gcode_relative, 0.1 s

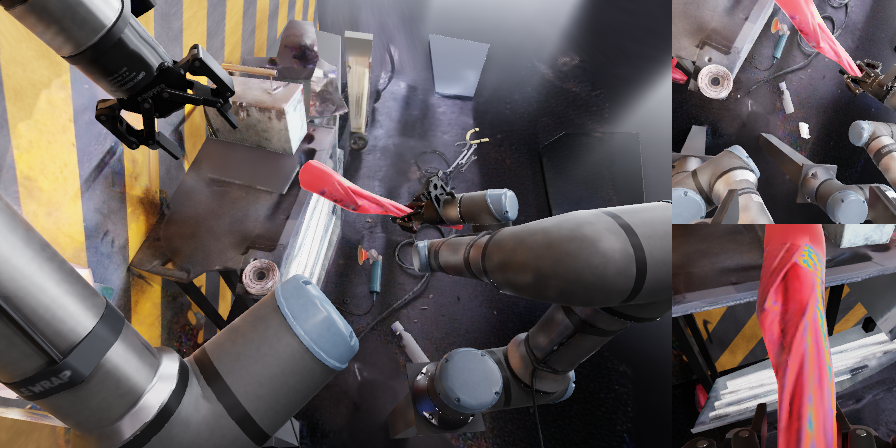R 464 -194 1019, 44 62 -65, 82 -57 0, 45. L 241 163 1530, 11 -33 -94, 19 -92 34, 87. Camera -126 5 1850, 57 -2 -82, -6 -100 -2

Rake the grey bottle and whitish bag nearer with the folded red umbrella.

T1 G91 G1 X-0.6 Y14.4 Z10.6 A0.0 B0.0 C-2.1 S6.3
